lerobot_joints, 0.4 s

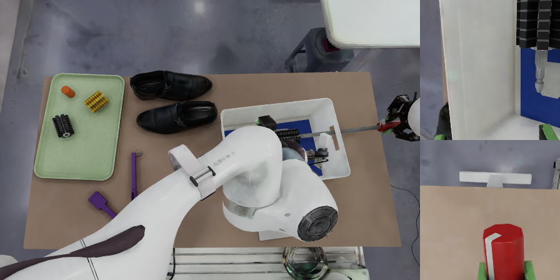R joints -54 4 38 -126 1 130 69, 519 -547 102, 0 4 -100, -99 -11 0, 29. L joints -40 22 -20 -97 55 124 -6, 478 -141 180, 62 7 -78, -77 -15 -63, 70. Camera 305 3 847, 23 -1 -97, -2 -100 0
{"right_j1.pos": -54.2, "right_j2.pos": 4.4, "right_j3.pos": 38.4, "right_j4.pos": -125.9, "right_j5.pos": 0.9, "right_j6.pos": 129.6, "right_j7.pos": 69.4, "right_grip.pos": 35, "left_j1.pos": -40.1, "left_j2.pos": 22.1, "left_j3.pos": -20.5, "left_j4.pos": -96.7, "left_j5.pos": 55.1, "left_j6.pos": 123.5, "left_j7.pos": -6.1, "left_grip.pos": 85}

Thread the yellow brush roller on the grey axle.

{"right_j1.pos": -54.2, "right_j2.pos": 4.4, "right_j3.pos": 38.4, "right_j4.pos": -125.9, "right_j5.pos": 0.9, "right_j6.pos": 129.6, "right_j7.pos": 69.4, "right_grip.pos": 0, "left_j1.pos": -34.8, "left_j2.pos": 15.6, "left_j3.pos": -20.5, "left_j4.pos": -103.0, "left_j5.pos": 48.3, "left_j6.pos": 126.8, "left_j7.pos": -1.8, "left_grip.pos": 85}
